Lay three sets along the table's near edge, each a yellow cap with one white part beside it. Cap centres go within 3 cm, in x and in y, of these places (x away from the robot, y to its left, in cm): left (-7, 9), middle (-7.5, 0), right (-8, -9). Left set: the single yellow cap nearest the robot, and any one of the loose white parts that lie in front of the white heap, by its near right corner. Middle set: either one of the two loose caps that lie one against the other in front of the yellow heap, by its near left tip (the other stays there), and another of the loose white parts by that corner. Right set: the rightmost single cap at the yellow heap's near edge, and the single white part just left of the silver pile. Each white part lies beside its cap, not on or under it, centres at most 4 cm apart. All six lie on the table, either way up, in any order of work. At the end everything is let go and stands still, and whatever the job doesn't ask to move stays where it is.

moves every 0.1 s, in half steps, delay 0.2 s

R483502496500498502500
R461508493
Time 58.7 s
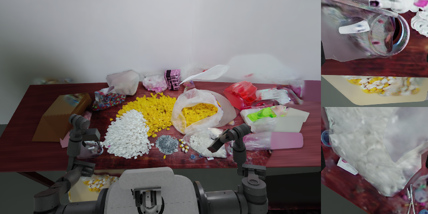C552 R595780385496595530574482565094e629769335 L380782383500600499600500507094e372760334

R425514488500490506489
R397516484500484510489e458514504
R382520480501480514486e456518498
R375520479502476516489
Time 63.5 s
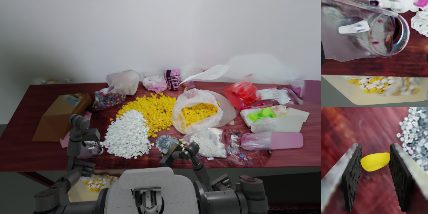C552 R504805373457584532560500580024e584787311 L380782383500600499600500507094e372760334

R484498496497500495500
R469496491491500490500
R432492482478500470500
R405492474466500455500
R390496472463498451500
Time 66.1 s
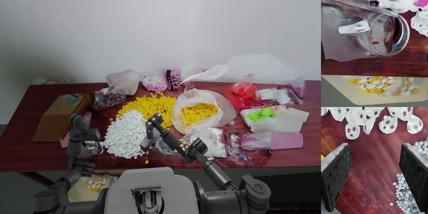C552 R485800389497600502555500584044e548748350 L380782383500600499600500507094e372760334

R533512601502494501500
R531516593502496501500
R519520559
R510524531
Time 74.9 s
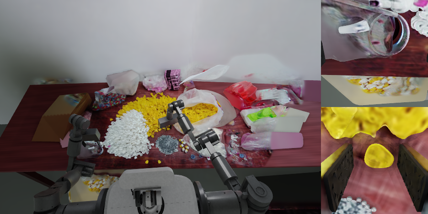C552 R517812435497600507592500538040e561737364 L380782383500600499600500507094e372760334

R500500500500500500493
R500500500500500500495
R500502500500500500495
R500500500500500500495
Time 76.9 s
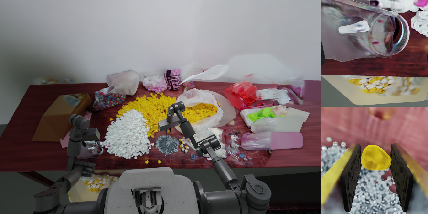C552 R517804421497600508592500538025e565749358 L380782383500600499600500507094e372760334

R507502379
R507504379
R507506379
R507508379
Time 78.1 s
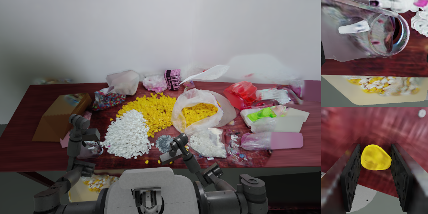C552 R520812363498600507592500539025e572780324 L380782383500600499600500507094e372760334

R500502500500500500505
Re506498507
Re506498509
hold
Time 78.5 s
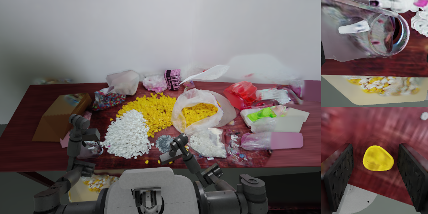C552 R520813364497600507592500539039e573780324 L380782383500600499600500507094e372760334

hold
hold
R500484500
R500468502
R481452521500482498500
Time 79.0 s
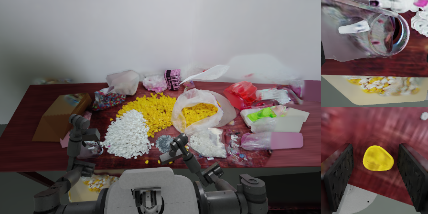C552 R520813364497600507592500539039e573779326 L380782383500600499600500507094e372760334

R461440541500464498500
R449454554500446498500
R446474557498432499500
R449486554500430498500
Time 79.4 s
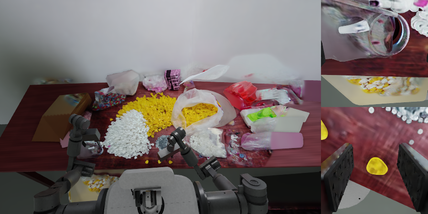C552 R517805369498600507587499550039e569774333 L380782383500600499600500507094e372760334

R451490551499430496500
R453494551499428496500e486438559
R453496551500430498500
R451500553499430496500
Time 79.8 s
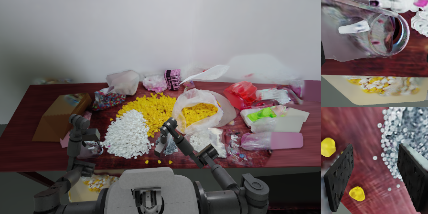C552 R505801381498600503543498590039e565760348 L380782383500600499600500507094e372760334

R446502557499430496500
R441508562500440498500
R438514565500450498500
R457520544500474498500e441460494
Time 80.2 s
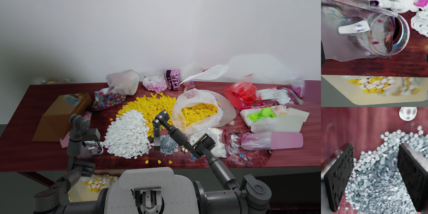C552 R494802393499600501491499600039e559747357 L380782383500600499600500507094e372760334

R477524522e463490482
R491518504
R498504500
hold
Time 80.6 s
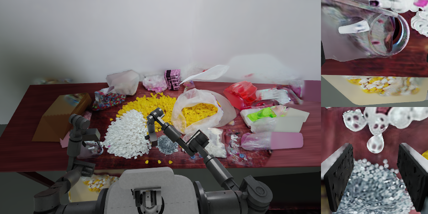C552 R486806400500600500475500597039e549739357 L380782383500600499600500507094e372760334

hold
hold
R500510500500504500493
R500522498500506500493
R501528498
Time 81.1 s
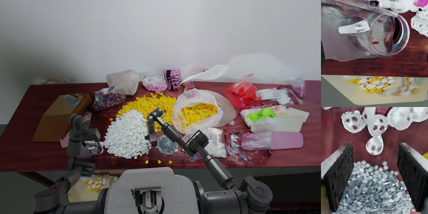C552 R486807400500600500475500597037e549740357 L380782383500600499600500507094e372760334

R501528498500504500500
R500524500
R500518500
R500510500500500500480e493510487
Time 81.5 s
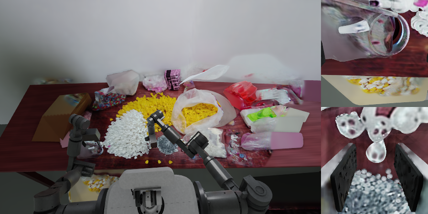C552 R486812400500600500479500598034e549742356 L380782383500600499600500507094e372760334

R500504500500500500480e493508487
R501502498500500500492
R500500498500500500495
R500502498500500500495
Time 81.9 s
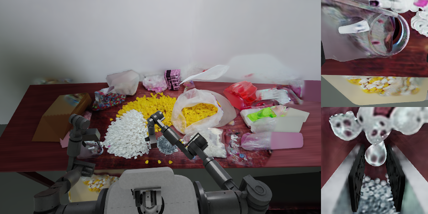C552 R486813400500600500479500598018e548743354 L380782383500600499600500507094e372760334

R500502500500500500495
R502498501500500500506
R504496501
R505482497
R505468497
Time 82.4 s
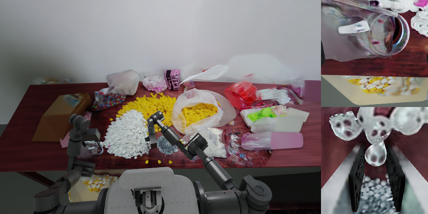C552 R486813400500600501479499598018e548743354 L380782383500600499600500507094e372760334

R512466491
R517470485
R512486491
R503496497e496506493
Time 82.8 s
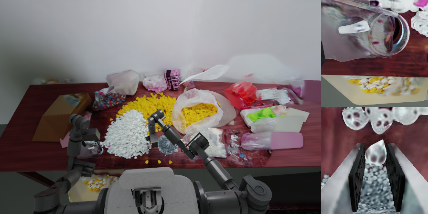C552 R488808399500600501479499598018e550743355 L380782383500600499600500507094e372760334

Re494504493
hold
hold
hold
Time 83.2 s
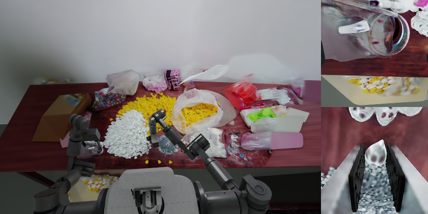C552 R490807399500600501479499598018e551745354 L380782383500600499600500507094e372760334

hold
R512498491500510500500
R524494480500522500500
R537496468500546500500
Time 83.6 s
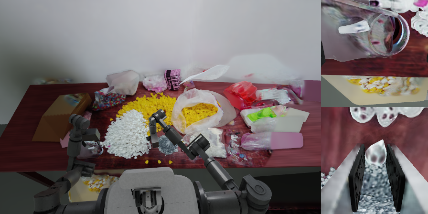C552 R489806398500600501480499598018e551746354 L380782383500600499600500507094e372760334

R546496460500564500500
R548498459498572500500
R546498460498576500500
R544500462500576500500
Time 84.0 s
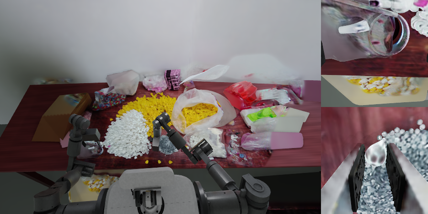C552 R497805391500600501518499598018e556754350 L380782383500600499600500507094e372760334

R542500463500576500500
R544502460500578500500
R546504460500578500500
R551512454498574500500
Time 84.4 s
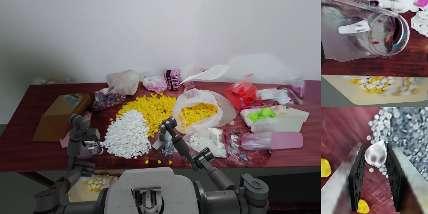C552 R506804383500600501570500571018e559764341 L380782383500600499600500507094e372760334

R553520450498572500500e527544452
R542534461500544500500e534538465
R529544476500514498500
R514534488
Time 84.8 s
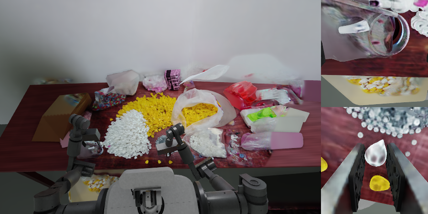C552 R517807374500600501597500525018e562772331 L380782383500600499600500507094e372760334

R505524497
R500512500500500500515
R500504498500500500515
R500500498500500500505e512500507
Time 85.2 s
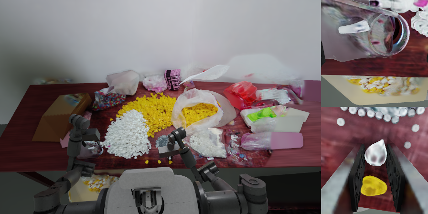C552 R519813371500600500598500522023e566776327 L380782383500600499600500507094e372760334

Re513500509
hold
hold
hold
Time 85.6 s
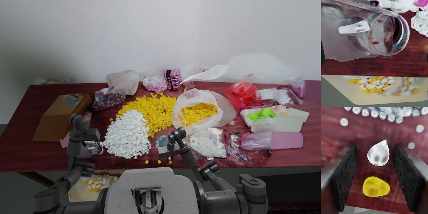C552 R519813371500600501598500522033e567776328 L380782383500600499600500507094e372760334

hold
R502482500 L516502498
R502462500 L534506496
R525430502500498502500 L568510493500496500500
R550408504500496502500 L593514491500494500500
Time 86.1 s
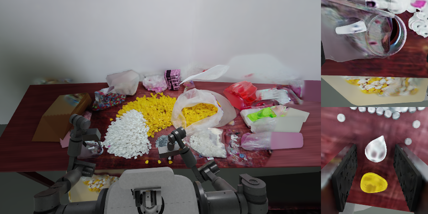C552 R520812371501600500598499522033e567775329 L383782383500600499600500507094e375760335

R587420509500492500515 L609518489500494500492e565518498
R612438509500488500515e581484554 L616520488500492500492e565516496
R620454509502490500513e596488546 L618520487500492500485
R618462510502490500509 L618520487500490500487
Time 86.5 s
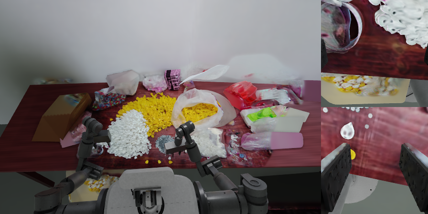C552 R533795372500600500596500527046e572771338 L402785381499600499599501513088e387763335

R588476507500492498507 L618522487501490498484
R557486506 L618524487501492498487e560506491
R525494502 L618524487500492500484e550500496
R508498500 L616524488500492500487
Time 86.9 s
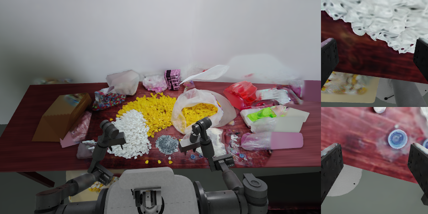C552 R554788373501600500595499532060e589770344 L427789378500600500598500520067e404766333

Re521494511 L616528488500492500487
Re524492513 L614534488500492500490e547494497
L602544489e523496501
L586554489
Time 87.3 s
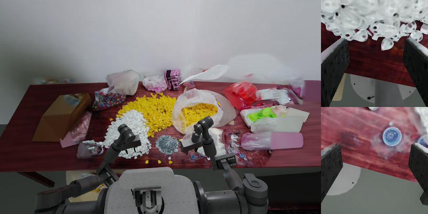C552 R556788373501600500594499533061e592769345 L452795375500600499596500527047e416766331

L550548494
L518540498e480504501
Re521492509 L502522500e475500508
Re519494510 L498506500
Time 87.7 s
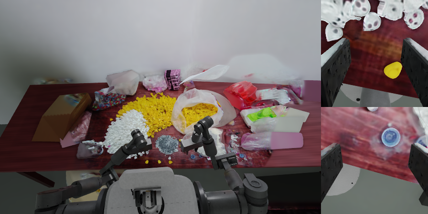C552 R556788373501600500594499533061e593768346 L467805374501600500596500528045e420767329

hold
hold
hold
hold
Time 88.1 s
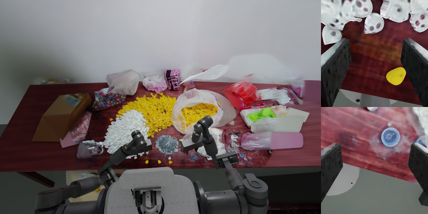C552 R556788373501600500594499533061e595768347 L467807374500600499596500528045e417767330

L497510503500502500486
L495520505500504500486
L495524505500504500494
L497524503e475500508
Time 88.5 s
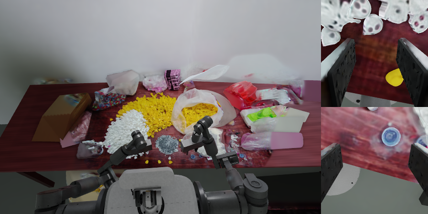C552 R556788373501600500594499533061e595768347 L467808374500600500596500527034e416767330

L498520500e477498508
L499516502
L500510506
L497504511
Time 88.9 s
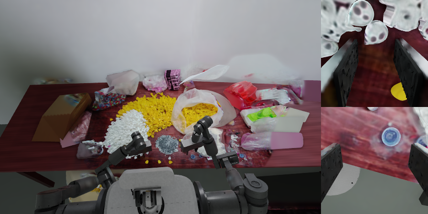C552 R556788373501600500594499533061e595768347 L466813375500600499597500526031e413767331

L498502507500502500482
L500502502500502500482
L500500500500500500493
L500500500500500500495e491496506
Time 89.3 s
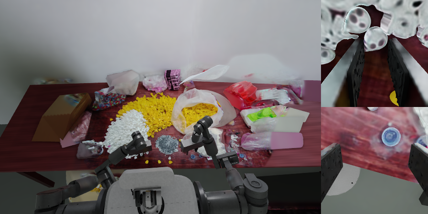C552 R556788373501600500594499533061e595768347 L466813376500600500597500525019e412767332

L500500500500500500495e493496506
L498500500500500500495
L500500500500500500505
hold
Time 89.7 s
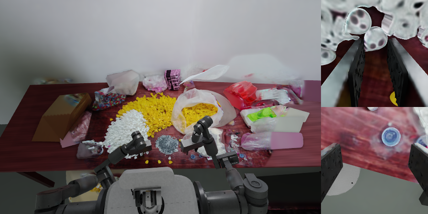C552 R556788373501600500594499533061e595768347 L466813376500600500597500525019e411766332

hold
L501498496
L502496491
L504484493
L505472497
L536464495
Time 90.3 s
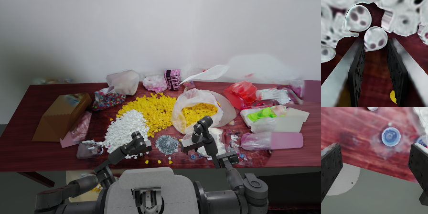C552 R556788373501600500594499533061e595768347 L466813375500600499597500525019e412766332

L566460494
L594472489500504500500
L608488488500506500500e571462513
L604500488e564464509
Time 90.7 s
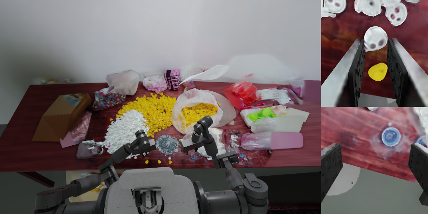C552 R556788373501600500594499533061e595768347 L475806374500600499597500525019e420762334

L592504489502504500500
L560512491
L531516499
L512512499
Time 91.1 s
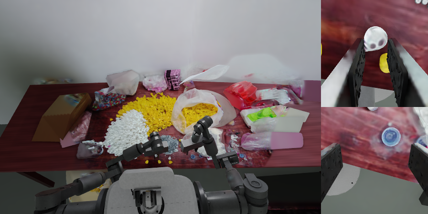C552 R556788373501600500594499533061e595768347 L496807371500600500598500522019e432755337

hold
hold
hold
L500510500
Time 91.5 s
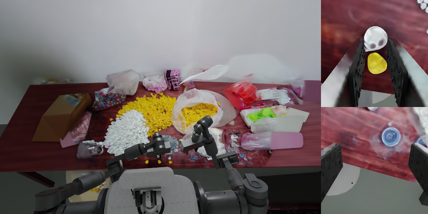C552 R556788373501600500594499533061e595768347 L498809371500600500598500522019e432753338

L500522500
L498524500
L500522498
L500512494e507512486
L501502489e507512486
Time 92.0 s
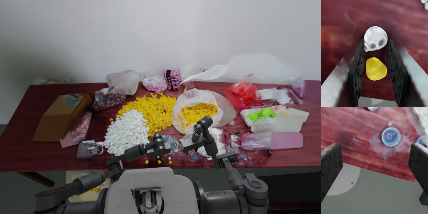C552 R556788373501600500594499533061e595768347 L498812371500600500598500522019e432754338

L502500493500500500515
L501502498500500500515
L500502500498500500506
hold
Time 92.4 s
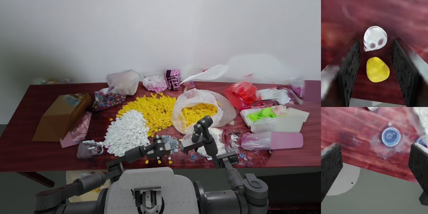C552 R556788373501600500594499533061e595768347 L498813370500600500598500522031e432756336

hold
hold
hold
L500484500
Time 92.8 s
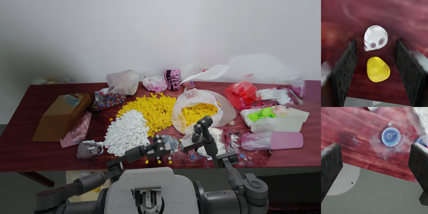C552 R556788373501600500594499533061e595768347 L498814370500600499598501522033e432755336

L498470500
L469452501
L443440502
L410458504500500500505
L391476502500500500505e428534493
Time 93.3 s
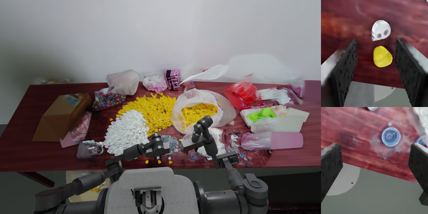C552 R556788373501600500594499533061e595768347 L495806369500600499598500521033e429755338

L383494502500498500506e422540486
L385504502500498500505
L391514502
L399520500
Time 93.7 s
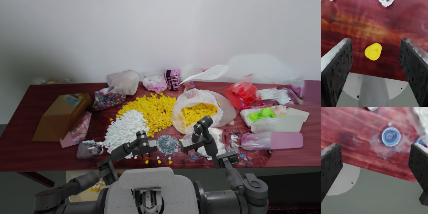C552 R556788373501600500594499533061e595768347 L473801370501600500598499522042e415760338

L436524499
L469528499e484524475
L490518500e503518481
L498506499
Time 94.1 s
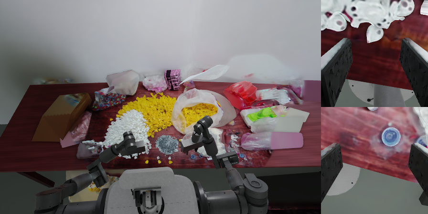C552 R556788373501600500594499533061e595768347 L455805371500600500598500522043e400765335

hold
hold
L502510500500504500489
L502522500500506500489
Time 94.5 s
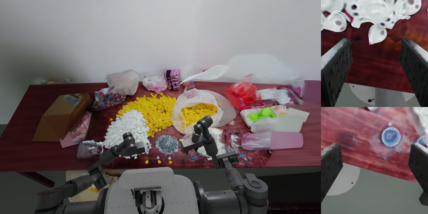C552 R556788373501600500594499533061e595768347 L455807370500600499598500522043e401767333

L502524500
L500524498500504500500
L500520498e510516481
L500518500e514516480
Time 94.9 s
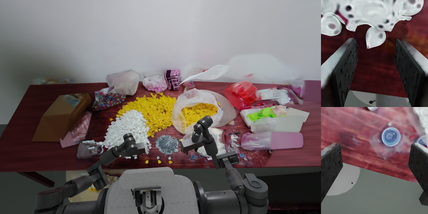C552 R556788373501600500594499533061e595768347 L455810370501600500598500519033e400768332

L502510501
L499504504
L499502504500500500480
L500502502500500500480
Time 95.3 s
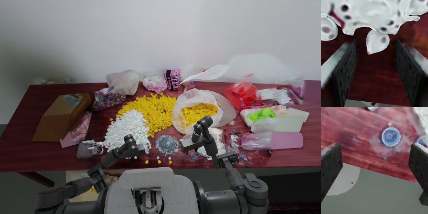C552 R556788373501600500594499533061e595768347 L455813370500600499598500518033e401770329

L500500500500500500493
L500500500500500500495e509504494
L500500500500500500495e509504494
L502500500500500500495
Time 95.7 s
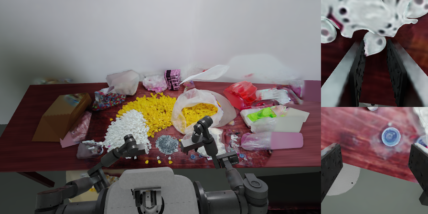C552 R556788373501600500594499533061e595768347 L455813371500600500598500518018e401770329

L500500500500500500505
hold
L500498494
L501496489
L502484493
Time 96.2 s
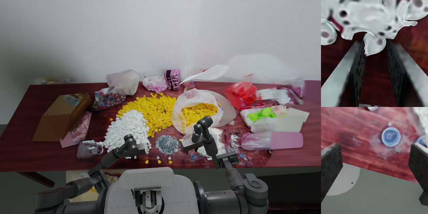C552 R556788373501600500594499533061e595768347 L455813371500600500598500518018e402770329

L504470499
L534462506500498500500
L566458510500496500500
L585476512500496500500
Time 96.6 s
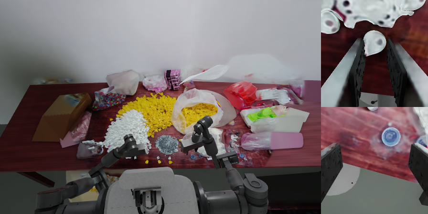C552 R556788373501600500594499533061e595768347 L456810370500600499598500519018e405769330

L591498510500496500500
L564512507
L532518504
L511512501
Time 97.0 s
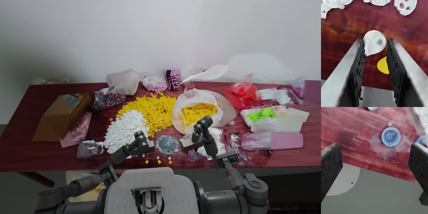C552 R556788373501600500594499533061e595768347 L471806371500600499598501522018e417765333

L504504501
hold
hold
hold
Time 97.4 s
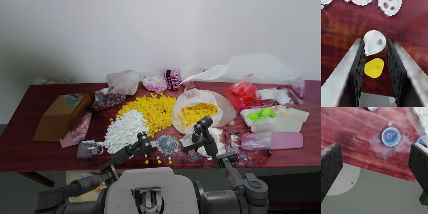C552 R556788373501600500594499533061e595768347 L475808372500600499598500522018e420764333

hold
L501510498
L501522496
L501524496
L500522498
L501512496
L500502494
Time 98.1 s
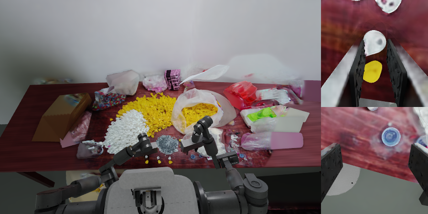C552 R556788373501600500594499533061e595768347 L476812371500600499598500522018e419765331

L501500496500500500515
L500502500500500500515
L500502500500500500506
hold
